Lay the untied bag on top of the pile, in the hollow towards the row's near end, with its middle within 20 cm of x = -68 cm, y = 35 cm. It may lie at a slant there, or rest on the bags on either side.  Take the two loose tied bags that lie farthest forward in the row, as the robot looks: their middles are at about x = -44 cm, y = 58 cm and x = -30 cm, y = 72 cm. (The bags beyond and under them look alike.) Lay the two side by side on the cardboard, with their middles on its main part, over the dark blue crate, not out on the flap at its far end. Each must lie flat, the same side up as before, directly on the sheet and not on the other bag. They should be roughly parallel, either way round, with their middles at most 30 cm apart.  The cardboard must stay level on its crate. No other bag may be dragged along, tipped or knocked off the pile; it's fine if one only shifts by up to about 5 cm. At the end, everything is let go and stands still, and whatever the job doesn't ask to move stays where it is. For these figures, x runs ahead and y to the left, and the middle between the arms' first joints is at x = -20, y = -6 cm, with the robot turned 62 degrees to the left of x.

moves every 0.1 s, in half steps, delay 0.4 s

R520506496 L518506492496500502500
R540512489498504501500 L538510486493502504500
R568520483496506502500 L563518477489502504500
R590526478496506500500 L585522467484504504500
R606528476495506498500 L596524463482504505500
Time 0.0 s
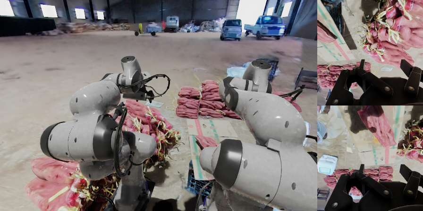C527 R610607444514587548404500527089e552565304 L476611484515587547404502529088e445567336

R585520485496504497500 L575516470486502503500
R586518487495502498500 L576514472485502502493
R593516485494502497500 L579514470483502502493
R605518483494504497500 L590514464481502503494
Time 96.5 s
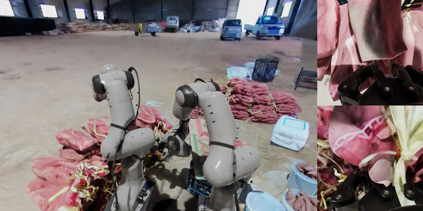C527 R480703484422534553563531572063e545567418 L426680526534588467435497424033e440564449

R455366534509500511500 L546456475494500485500
R452354533509500511500 L552454469491500484500
R446368534510498515500 L550460470492500486500
R441356535509498516500 L557458466491500484500
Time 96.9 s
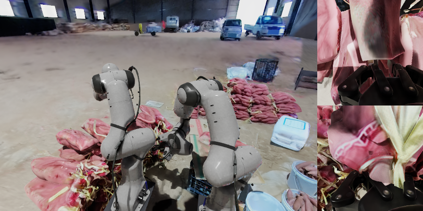C527 R482699484425540553565528570063e547563414 L427677524535587465434497425033e440563448

R437368535510498518500 L556460469491500484500
R434378534511496519500 L556462469491500484500
R437360530510496518500 L563454465490500482500
R434370530510494518500 L563456465490500482500
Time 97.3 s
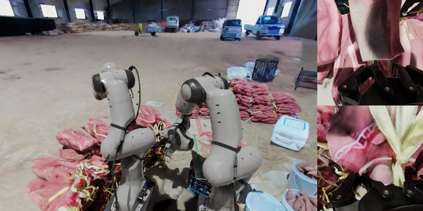C527 R484694484427543554567527569063e550558410 L427676524536587465434496425033e440563448

R432374531511494519500 L562458468493500483500
R435356527511494519500 L568450462490500482500
R431366529511494519500 L568452465490500482500
R429374532511494519500 L564454467490500482500
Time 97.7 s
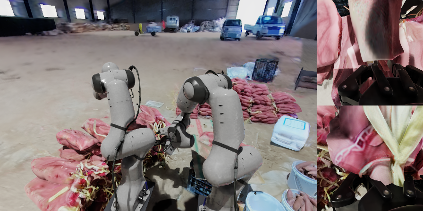C527 R486690483429546553568527568063e551555406 L428675523536586464434496425033e441562447

R425382534513494520500 L561460471493500483500
R431366529512494521500 L571450463490500482500
R430370530512494521500 L570452466490500482500
R428374531512496521500 L568454467492500482500
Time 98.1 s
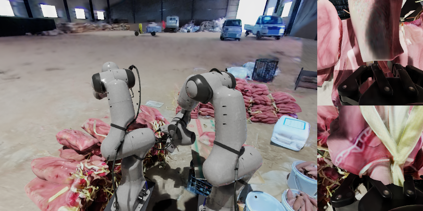C527 R488686482430548553569526568063e553552402 L429673521537585463434496425033e441562447

R424380535513496523500 L566456470493500483500
R420388537514496525500 L562460472493500483500
R426372532513494523500 L570454466490500482500
R427376533513494523500 L568454467490500482500
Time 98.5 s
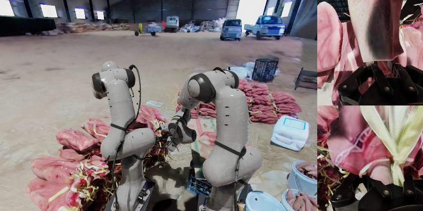C527 R489683481430549552569526568063e554550398 L430672520538584462434496425033e441561446

R425376534513494523500 L569454469490500482500
R422382536513496523500 L566456470493500483500
R420388537513496523500 L564458471493500483500
R420388537511494524500 L564458471491500484500
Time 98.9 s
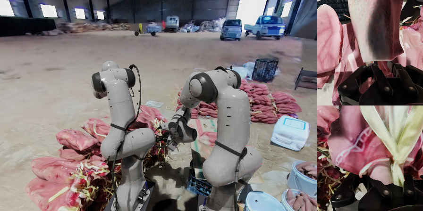C527 R490681480430550552569525568063e555549396 L431672520539584462434496425033e441560446

R433368528512494525500 L576442460490500482500
R431368529512494525500 L577442462490500482500
R430372530514496525500 L575444463490500482500
R425380534513496523500 L570448466491498484500
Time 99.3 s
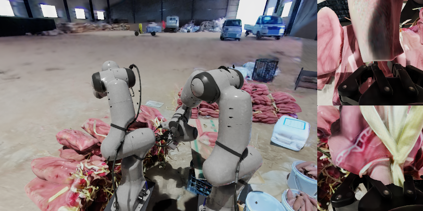C527 R490679480431550552569525568063e556547394 L431671519539584462434496425033e442560445

R434366525513496523500 L577438457490498482500
R433372528513494523500 L575442458490498482500
R430376530512494525500 L575446461491498484500
R433372528512494525500 L576442460491498484500
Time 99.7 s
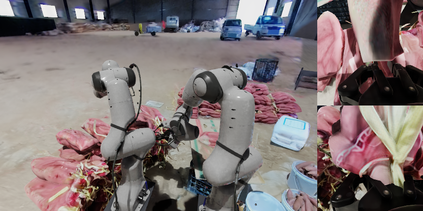C527 R492676478431550552569525568063e557545390 L433669518540583461434497425033e442559444

R428380531512496525500 L571446463490498485500
R431374529512496525500 L576442460490500485500
R428378531512496525500 L574446464490500485500
R427384533514496525500 L570450466491498484500
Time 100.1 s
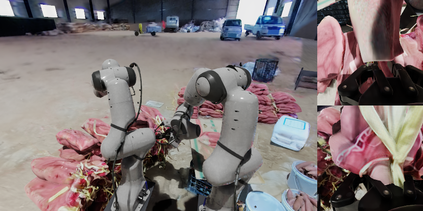C527 R494673477431550552569525568063e559544387 L435666517541583461434497425033e443557443

R425388537514494525500 L567454468491498484500
R421392539513494523500 L563456470491498484500
R419396540511494524500 L562458472491498484500
R418396541511494524500 L561458473491498484500
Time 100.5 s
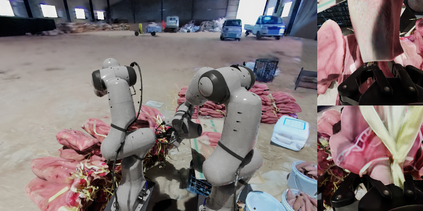C527 R495671476431550552569525568063e560543384 L436665516541582460434497425033e444556442

R418396541511494524500 L561458473492498486500
R418396541512494525500 L561458473492498486500
R428398540514494525500 L570458470492498486500
R440398536514494525500 L582458466491500487500
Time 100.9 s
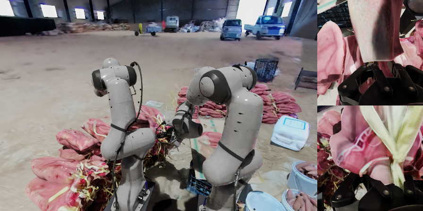C527 R495670475431550552569525568063e560543383 L436665515541582460434497425033e444556441

R461398533514496525500 L601458460491500487500
R477398529514496525500 L617458456491500487500
R498400526514496525500 L637458450491500487500
R511400524516496525500 L648458446491500489500
R489400529514494526500 L628458450491500489500
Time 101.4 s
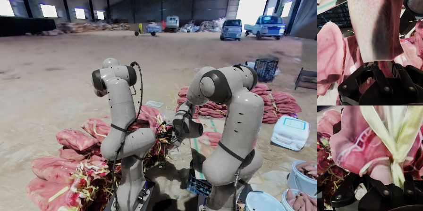C527 R498670475431551552569524568063e562542382 L439665514541581459433497426033e445555441

R468398534515494528500 L607458454494498489500
R471398534515494528500 L608458452494498489500
R485398531515494528500 L621460449494498489500
R499400530514494526500 L633462447494498489500
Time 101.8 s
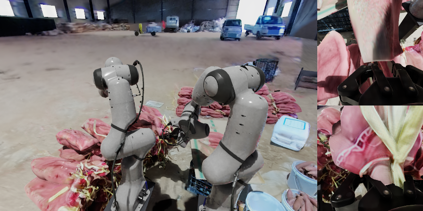C527 R508671472432551553570523568063e564541379 L449665512541581458432496426033e447554439

R513400527514496526500 L648462446494500489500
R518400524514496526500 L653460445492500490500
R520400523515496528500 L653460443493500492500
R519400522515494528500 L653460443495500491500
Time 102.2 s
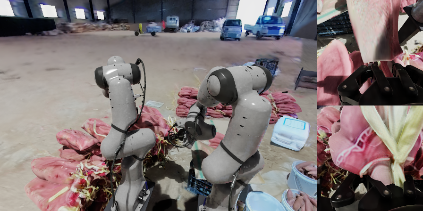C527 R518671470432551553570522568063e567540375 L458665508541580457432496427033e451551436

R521402521514494529500 L652462444495498491500
R521402521513494527500 L652462444495498491500
R493402529513494527500 L624462452495498491500
R496404530513494527500 L625464454495498491500
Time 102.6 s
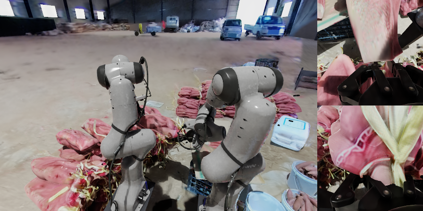C527 R532671466433551553570521568063e571539371 L473664505540580456431495427033e455548432

R499406528513492527500 L627466453495498491500
R512408525513492527500 L640468452497498490500
R496408530513492527500 L625468458497498490500
R499414528513492527500 L630472458497498490500
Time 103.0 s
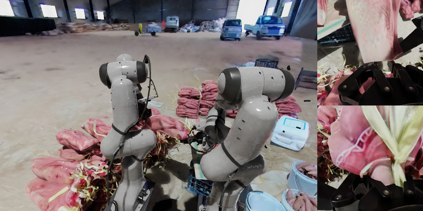C527 R543671463433551554571521568063e574539367 L484664501540580456431494427033e459547429

R504418528513492527500 L633476456497498490500
R514424525513492527500 L644482455497498490500
R496422530513492527500 L626480460497498490500
R499430530513492527500 L629484461496500493500
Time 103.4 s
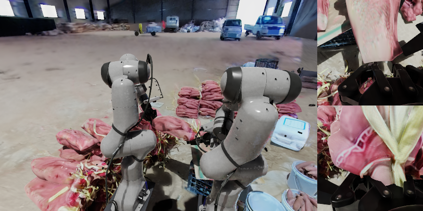C527 R553672460433552554571521568063e576539366 L493665499540580456431494427033e461546428

R502436529513492527500 L633488459496498493500
R514444526513490527500 L645492456497498490500
R500440534514490526500 L630486462497498490500
R507446537514490526500 L635490462497498490500
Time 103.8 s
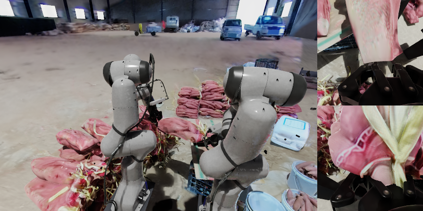C527 R563672457434552554571521567063e578539365 L503667496540580456431495428033e464545427

R510450538514488525500 L637492463495498491500
R521456534514488525500 L650498461495498491500
R505452538514488525500 L634494465494500489500
R507458537514488525500 L637502463494500489500
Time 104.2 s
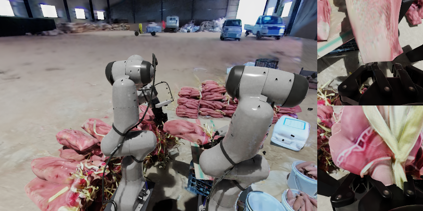C527 R572674453434551555572522566063e581540368 L513670492539581457431495428033e466545427

R509466536514488525500 L639508462494500489500
R518472536513488523500 L649516459494500489500
R502464537513488523500 L633506463494500489500
R504470537513490523500 L636510461494500489500
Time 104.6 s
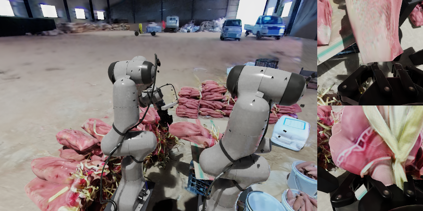C527 R583678451433550555572523566063e584541375 L524674490539581457431495427033e469546429

R505474538514490525500 L636516461494500489500
R511482537515490524500 L646522458494500489500
R499474539515490524500 L632512462494500489500
R501480538513490523500 L636514461493502488500
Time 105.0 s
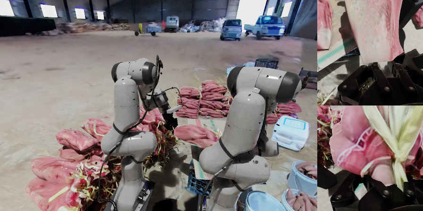C527 R592682448433551555572523566063e589544383 L533680487539582457432495427033e471548432

R503482539513488523500 L641516461493502488500
R511484540514490525500 L648520462493502488500
R516492537514490525500 L654528461493502488500
R497482540514490525500 L636512466493502488500e548532533
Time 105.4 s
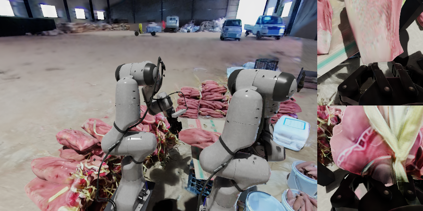C527 R600687446434550555572523566063e593548391 L540686485539582458432495427033e473551436

R497488540513490523500 L638516465493502488500e551536534
R484480545513490523500 L625508470493502488500
R488488545513490523500 L629518470493502488500
R490494544514492525500 L633526468493502488500
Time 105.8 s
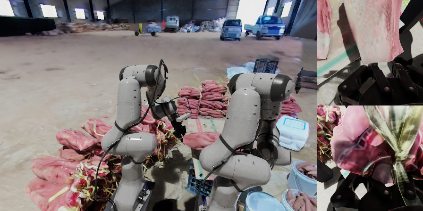C527 R609694444433550555572523566063e599554399 L550695482539582458432495427033e477555442

R484488545514492525500 L628520471494502489500
R479490546515492524500e529542532 L623522471494502489500
R472488549515492524500 L616518475494502489500
R466482555515492524500 L609512479496502489500
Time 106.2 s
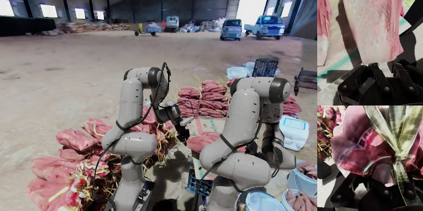C527 R615699443433551555572523566063e604560405 L555700480539582458432495427033e480559446

R460478556515492524500 L605508479496502489500
R457474558517492523500 L601502481496502489500
R452470558517494523500 L597498481496502489500
R450464558517494523500 L595492482496502489500
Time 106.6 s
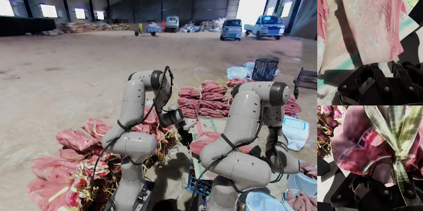C527 R620705441433551554571524566063e609566408 L561708478539581457432494427033e483564451

R450462558517494523500 L593490483496502489500
R448462559517494523500 L593488483496502489500
R448462559517494523500 L593488483498502488500
R447462557517494523500 L591488482498504488500
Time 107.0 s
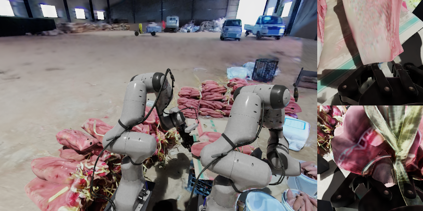C527 R622709441433551554571524566063e612569410 L563712478539581456432494427033e485568454

R445458558517494523500 L589482483498504488500
R442454557517494523500 L588478481498504488500
R441450558517494523500 L586474482499504489500
R441448558517494523500 L584470483499504489500
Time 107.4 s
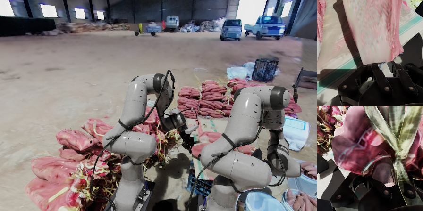C527 R623711441433551553571525566063e613572412 L564715478539581456432493427033e486570455

R441448558517494523500 L584470483499504489500
R440448556517494523500 L584470483499504489500
R438448557517494523500 L583470481498504488500
R438448557517494523500 L583470481498504488500
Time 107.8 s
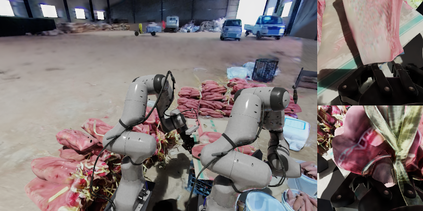C527 R624712441432551553571525566063e613573412 L564716478539581456432493427033e486571456

R447452550516496521500 L567476486497502490500
R458458544515496519500 L553482489498502492500
R474464532515498515500 L531490494499502494500
R491472521513500511500 L510498501498502496500
R509478511513498507500 L495498507501500497500
R524482503513496502500 L483498519
R535486497511492496500 L483492523
R540486494511486491500 L487486526
R536486491510480490500 L486482528
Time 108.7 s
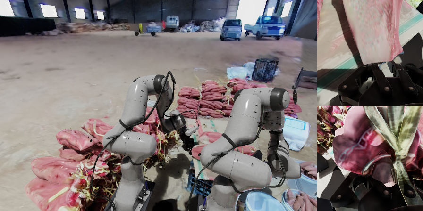C527 R624713439432551553570523567063e614574412 L562718477539581455433492427033e486571456

R535486492509478488500 L483482532
R543490487510478485500 L479482532
R554494482508478482500 L474482532
R568490467506482485500 L467462536
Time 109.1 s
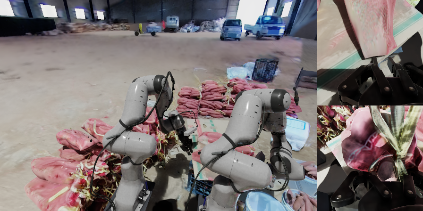C527 R628715436433554551569518571063e616575412 L561718477539581455432492427033e485571457

R579488457501486490500 L461442537
R568486462502492495500 L466444534
R559448470503494501506 L467418532504502500514
R546416475502496504506 L471398525503502501514
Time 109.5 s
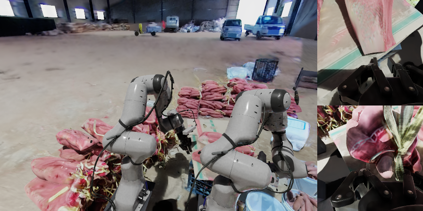C527 R634716432434559545562509578063e616575412 L558716480540580455433492426033e484569455

R542382477501496506513e486440450 L471374523503502501529
R543356479500498504508e476424436 L470356524504502503521
R544342480499502507514 L466348526504500503534
R543336479499504507507 L465348524505500504528
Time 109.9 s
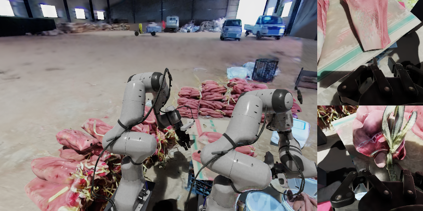C527 R642713427435562544560507580069e617573409 L556708482540580455433493427044e481564451

R533360482499504507511 L466374521505500504527
R525388486498504508506 L468400517505500504518
R512430493496502509500 L475440514504500503510
R503462496494500510500 L480470513
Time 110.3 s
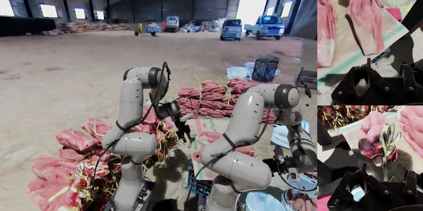C527 R649694424434562544559505581082e614564402 L554687485541579454432493427070e478555442

R497482499493500508500 L484490513
R497490499493500508500 L485496515
R497490499493500508500 L488496516
R497490499493500508500 L490494519
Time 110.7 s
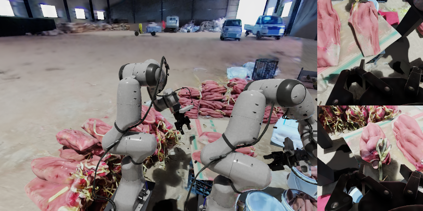C527 R653681422435561546560504580089e611557395 L552675485540580455432493427088e476550434

R498492501495500507500 L492494518
R503494501 L495492516
L500492512
R504504498 L503494505
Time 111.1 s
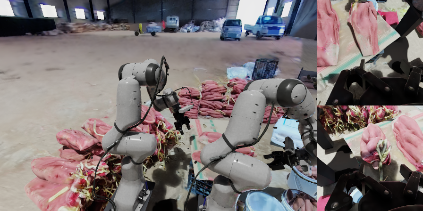C527 R652680422434560545560506580089e610557394 L551676485540580455432493427089e476549433

R502506499 L504496503
R500506500
R498504501
hold
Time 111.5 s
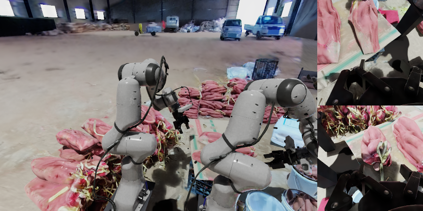C527 R652679422433560545560508579089e611557395 L550675487540581456432493427089e476549433

hold
hold
hold
hold
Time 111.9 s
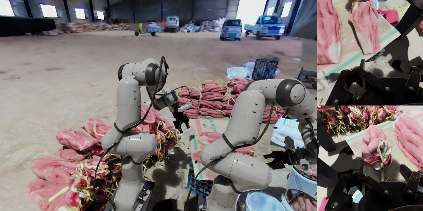C527 R652680422433560543560509580089e611558396 L550674487540581456432493427089e476549433

hold
hold
hold
hold
